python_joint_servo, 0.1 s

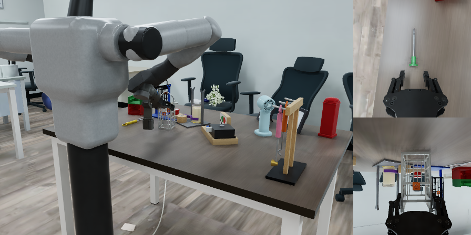R joints 98 6 -131 -111 -63 32 65, 457 42 106, 84 25 -49, -29 96 -1, 64. L joints -80 103 106 -123 -106 30 31, 350 422 60, 50 5 -86, 11 -99 1, 44. Camera -606 -781 417, 79 56 -26, 58 -81 0
right.servo_j([1.710, 0.104, -2.290, -1.932, -1.099, 0.562, 1.134])
right.gripper.move(0.064)
left.servo_j([-1.403, 1.797, 1.850, -2.151, -1.859, 0.520, 0.538])
left.gripper.move(0.044)

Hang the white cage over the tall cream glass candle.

right.servo_j([1.683, 0.115, -2.279, -1.925, -1.120, 0.552, 1.144])
right.gripper.move(0.022)
left.gripper.move(0.042)
